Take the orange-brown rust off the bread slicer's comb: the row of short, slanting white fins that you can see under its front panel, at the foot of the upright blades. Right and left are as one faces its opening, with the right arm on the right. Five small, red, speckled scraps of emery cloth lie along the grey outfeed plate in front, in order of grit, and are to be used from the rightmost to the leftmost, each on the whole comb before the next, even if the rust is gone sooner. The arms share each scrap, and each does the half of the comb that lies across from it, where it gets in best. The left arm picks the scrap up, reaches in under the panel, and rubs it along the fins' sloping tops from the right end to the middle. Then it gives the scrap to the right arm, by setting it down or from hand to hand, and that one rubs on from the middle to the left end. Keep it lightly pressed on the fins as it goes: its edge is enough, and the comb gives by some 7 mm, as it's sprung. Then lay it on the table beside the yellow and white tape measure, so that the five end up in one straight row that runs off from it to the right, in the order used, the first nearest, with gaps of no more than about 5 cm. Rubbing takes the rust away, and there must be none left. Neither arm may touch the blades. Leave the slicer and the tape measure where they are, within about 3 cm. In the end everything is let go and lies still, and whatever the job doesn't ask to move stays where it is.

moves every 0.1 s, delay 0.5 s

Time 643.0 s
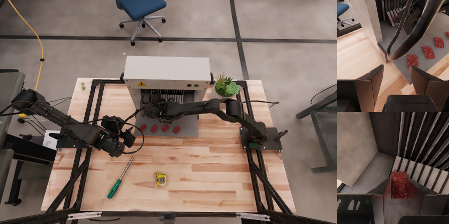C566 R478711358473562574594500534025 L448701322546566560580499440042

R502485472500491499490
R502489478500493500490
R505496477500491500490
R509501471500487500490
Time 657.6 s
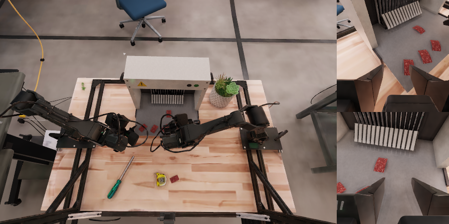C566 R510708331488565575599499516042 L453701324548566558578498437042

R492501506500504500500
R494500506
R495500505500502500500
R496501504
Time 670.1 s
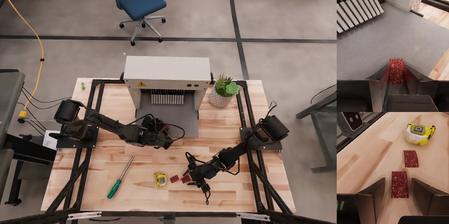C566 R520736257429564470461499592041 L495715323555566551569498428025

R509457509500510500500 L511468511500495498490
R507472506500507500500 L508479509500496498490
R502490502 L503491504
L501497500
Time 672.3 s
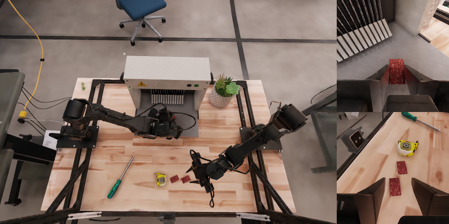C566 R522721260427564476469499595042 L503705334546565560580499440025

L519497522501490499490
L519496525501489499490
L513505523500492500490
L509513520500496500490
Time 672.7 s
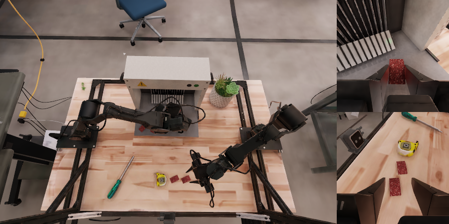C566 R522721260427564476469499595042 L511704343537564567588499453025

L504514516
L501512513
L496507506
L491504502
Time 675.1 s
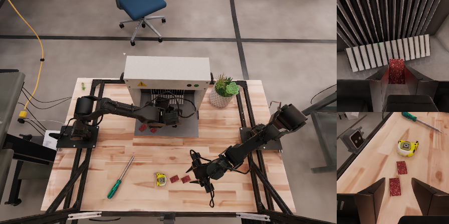C566 R522721260427564477470499595042 L496706351519564574597498476025

R504488526499520500500 L501512501
R503490526500520499500 L500509501
R503492526500520499500 L500505500500500501519
R503493527500519500500 L500502500500500500519
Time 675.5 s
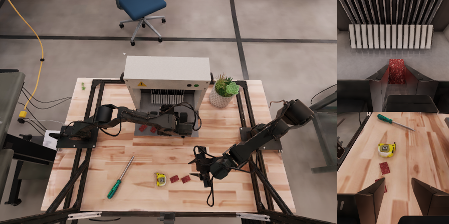C566 R523715269424565495492499600042 L499709345504566575600498497025

R503496527500519500500 L500488497500500500516
R503497526499520500500 L498477494
R503498523499518500500 L486477490500505500500
R502499521499517500500 L474485487500509500500
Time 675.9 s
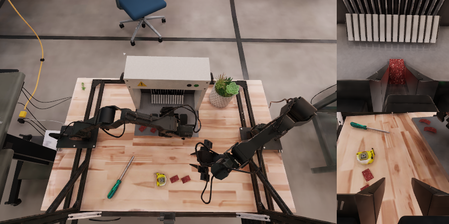C566 R524710280426565518523499597042 L499714344502566575600498499025

R501500517500513499500 L475492487500509500500
R501500515500511499500 L473494488500510500500
R501500516500512500500 L469496488500511500500
R501499517500513500500 L466499487501513500500
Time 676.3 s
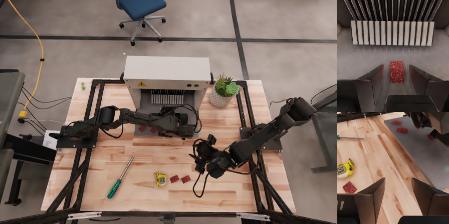C566 R524708290432564535546499589042 L499710343501566575600499499042

R501499511500508500500 L480500492500508500500
R500500511500508500500 L480499491500507500500
R499500514500510500500 L472497489500510501500
R499500518500513500500 L465498486500512500500
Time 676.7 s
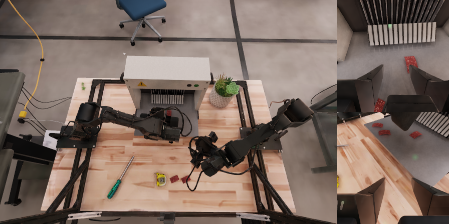C566 R525707298442565549564500577042 L487705338512566574599498485042

R499500511500508500500 L479499492500508500500
R498500511500508500500 L479499492500508500500
R497500515500511500500 L473498489500510500500
R496500519500513499500 L466499485500512501500
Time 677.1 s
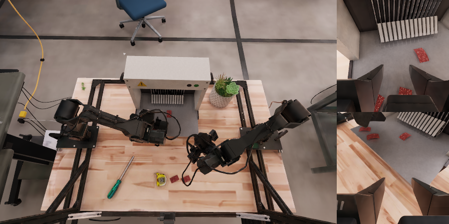C566 R525707303449565557574499568042 L477704334522566572596498472042

R497500511499508500500 L479500491500507501500
R495500512499508500500 L479499492500508500500
R492500516500511500500 L472497490500510500500
R490501520500513500500 L466498486500513501500
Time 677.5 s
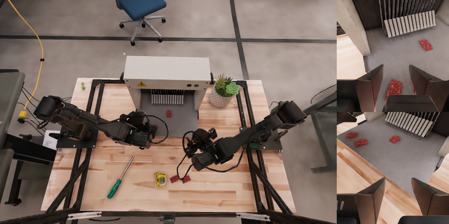C566 R523706309457564563582500557042 L466702330532566568591498460042

R494501512500508500500 L479499491500508500500
R489501516500509500500 L493500497
R482501523500513500500
R483502522500513500500
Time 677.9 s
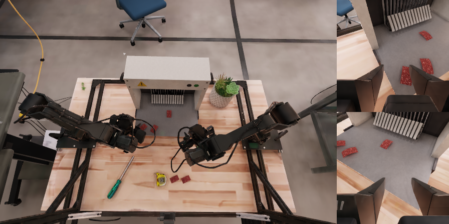C566 R521706315466565568590500544042 L456701326540566564585498448042

R481502519500511500500
R476502520500511500500
R475503522500511500500
R485503513500507500500
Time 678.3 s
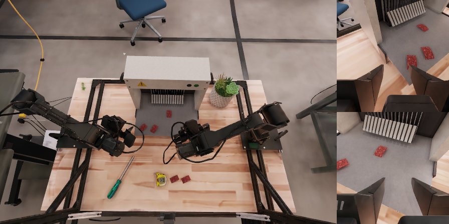C566 R517707323477565573595499531042 L449701323546566559580498440042

R488502510500505500500
R487501510500505500500
R487501511499505500500
R491502509500504500500
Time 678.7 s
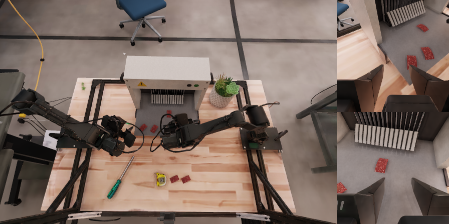C566 R508708332490565576599500514042 L449701323546566559580498440042

R492501506500504500500
R494501505500503500500
R495500505
R496502503500502500500
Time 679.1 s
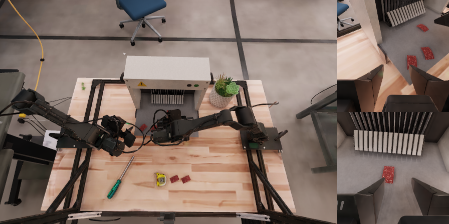C566 R503708337496565576600500506042 L449701323546566559580498440042

R496502502
R496501503500502500500
R497501503
R497501503
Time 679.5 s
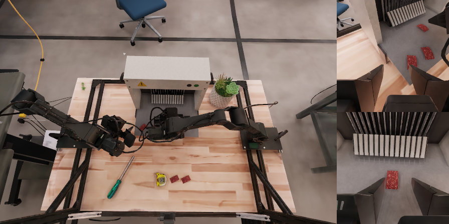C566 R500709339499565576600500501042 L449701323546566559580498440042

R499500501
hold
hold
hold
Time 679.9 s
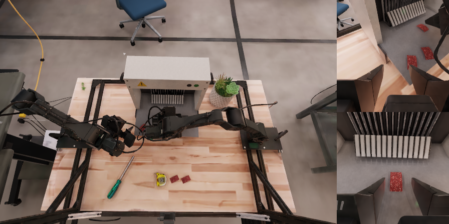C566 R498709341501565576600500499042 L449701323546566559580498440042

hold
R500511504500501500500
R500522509500502499500
R500522509
R500517506
R500511502
R500509501
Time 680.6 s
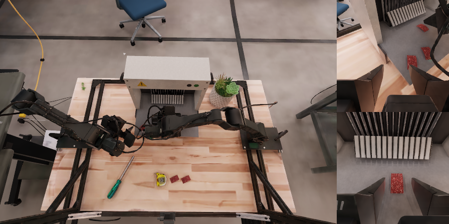C566 R498710342501565576600500498042 L449701323546566559580498440042

R500505500500500500460
R500502500500500500460
R500503500499500500471
R500503500499500500476
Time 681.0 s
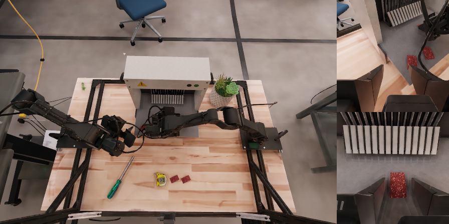C566 R498717345503565576600500497042 L449701323546566559580498440042

R501503499500500499476
R501502500500501499476
R500489502500499500490
R500476503500496500490
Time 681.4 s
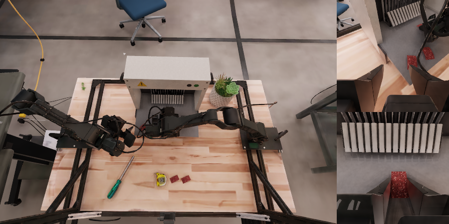C566 R498718345502564577600500497025 L449701323546566559580498440042

R498474510501489500490
R496476517503484501490
R495482521504481500490
R495483520504481500490
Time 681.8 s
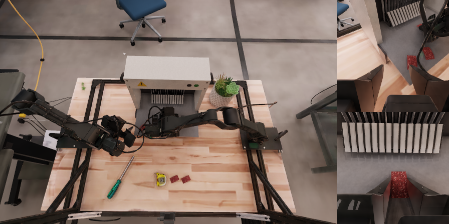C566 R497718345503564577600500497025 L449701323546566559580498440042

R497489511502489501490
R499496504501496500490
hold
hold
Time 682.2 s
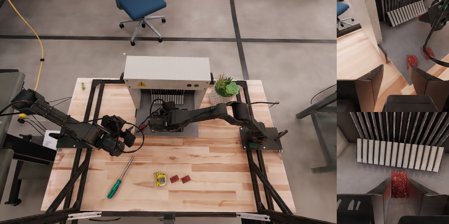C566 R497710349490563577599500513025 L449701323546566559580498440042

R500498500
R501498500
hold
hold
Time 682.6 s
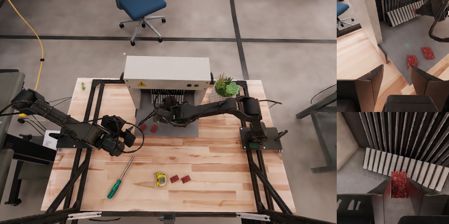C566 R496707353479562576596499527025 L449701323546566559580498440042

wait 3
R499506507
R498513512
R499514513
R499513510
R495506505
R491502502
R484499501500498501490
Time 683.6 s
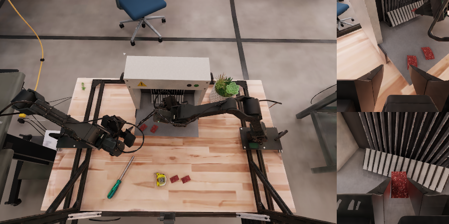C566 R496707353479562576596499527025 L449701323546566559580498440042

R479500500500497500490
R477500500500496500490
R476499500500497500490
R476500501499497500490
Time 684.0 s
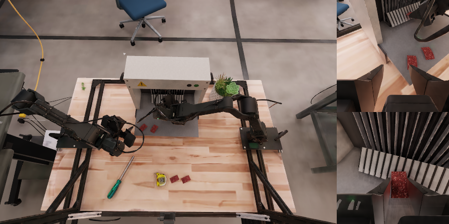C566 R495711358479562576596499527025 L449701323546566559580498440042

R476499501500497500490
R477499501500497500490
R477500500500497500490
R482499501
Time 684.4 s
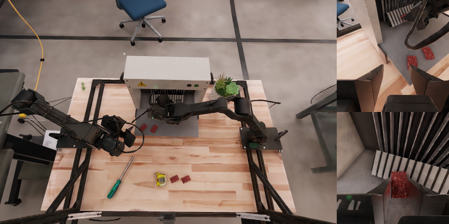C566 R486711358476561575595500531025 L449701323546566559580498440042

R487500501500498500490
R493497497
R497493494
R501489483500496500490
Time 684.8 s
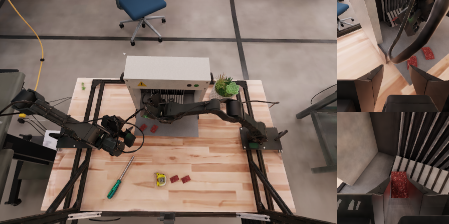C566 R477711358473561574594500535025 L449701323546566559580498440042

R502484472500492500490
R501488479500493500490
R508496479500491500490
R515501474500488499490
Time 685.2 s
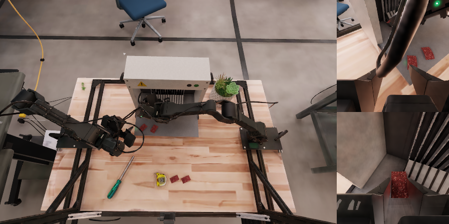C566 R472711358471562573593499537025 L449701323546566559580498440042

R515501472500488499490
R516501472500487500490
R519503472500487500490
R518503473500487500490
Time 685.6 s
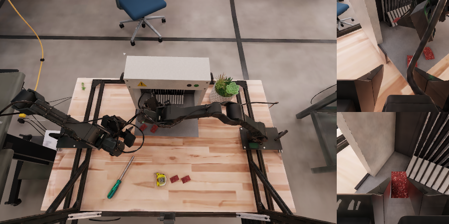C566 R473706349465562570589500545025 L449701323546566559580498440042

R518504472500487499490
R520503472500486499490
R518504473500487499490
R518503472500487500490
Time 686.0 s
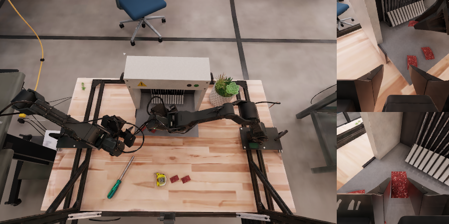C566 R480706338454562563581499559025 L449701323546566559580498440042

R520504471500486500490
R518503473500487500490
R518503473500487499490
R520503471500487500490
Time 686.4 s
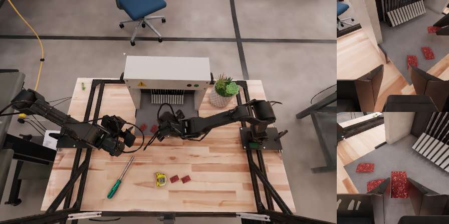C566 R488707326443563553568499574025 L449701323546566559580498440042

R519503472500487500490
R518503473500487500490
R519502471500486500490
R519503473500487500490
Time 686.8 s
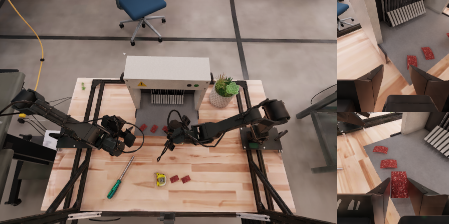C566 R495708315435563542553499585025 L449701323546566559580498440042

R519503472500487500490
R520504471500486499490
R518503472500487499490
R518506473500487500490
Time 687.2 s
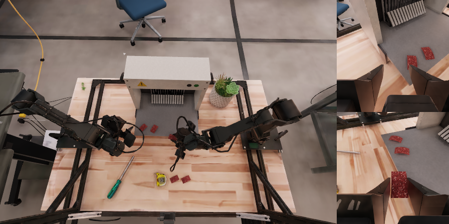C566 R503709304428563529537499593025 L449701323546566559580498440042

R520508472500486500490
R518508473500487500490
R518510473500487500490 L514501499500497500500
R519513472500487500490 L528502497500496500500
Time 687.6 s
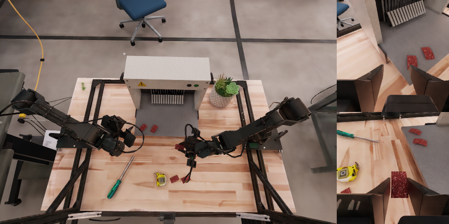C566 R510709293425563517521499598025 L449701323546566559580498440042

R518513473500487499490 L532502496500496500500
R518514474500487499490 L532503497500496500500
R518515475500487500490 L532504497500496500500
R517515476500487500490 L529503497500496500500
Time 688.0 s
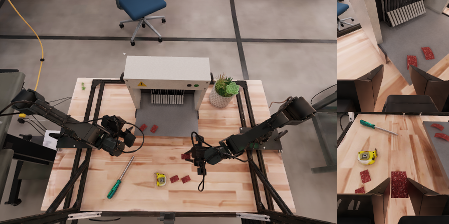C566 R519713281423564501501499600025 L449701323545566560580499440042

R510509485500492500490 L518502498
R508508488500494500490 L515503498500498500500
R508508488500494500490 L514505499500497500500
R509508487500494499490 L515504499
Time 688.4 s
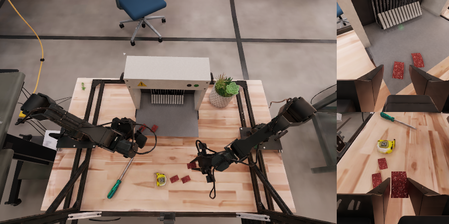C566 R526717272424564489485499599025 L460702321542566562583499445042

R507506490500495499490 L512503499
R506505492500496500490 L509502499500499500500
R505504493500497500490 L507502499
R504504495500497500490 L506502499
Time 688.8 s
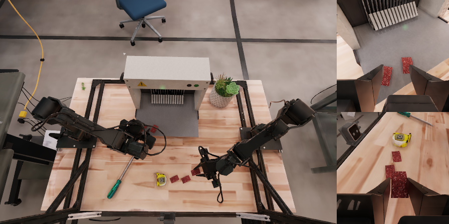C566 R531722264426564479471499596025 L470704320539566564586499448042

R503503496 L505501499
R502502496500498500490 L505501500500499500500
R503502496 L505502500
R503503496500498500490 L505502500
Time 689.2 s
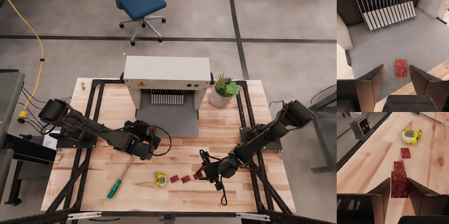C566 R534724261428564474466500594025 L474705320538566565587499450042

R502502497 L503501500
R501501498
hold
hold
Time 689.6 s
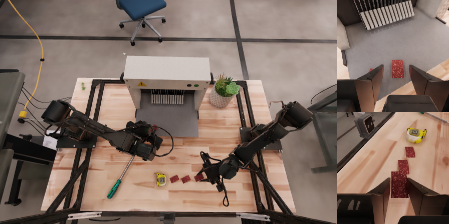C566 R536725259429564471462500593025 L476706320538566565587499451042

hold
R497512499 L503511504
R494523497 L506522509
R495522498 L505523509
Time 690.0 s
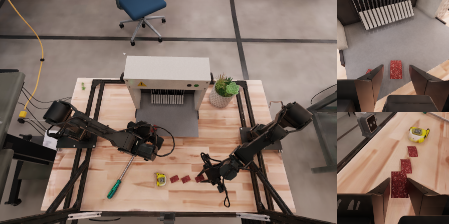C566 R536726258429564470461500592025 L477706319537566565587499451042

R499516499 L503518505
R500511500 L501512502
R500509501 L500509501
R500505501500500500518 L500505500500500500460
R500502500500500500518 L500502500500500500460
R500501500500500500515 L500502500500501500471
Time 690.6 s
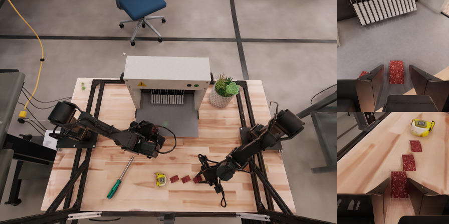C566 R535733257429564470461500592025 L479713322537566565587499451042

L499502500499500501476
L499502500499500501476
L499502499500500500476
L499502500
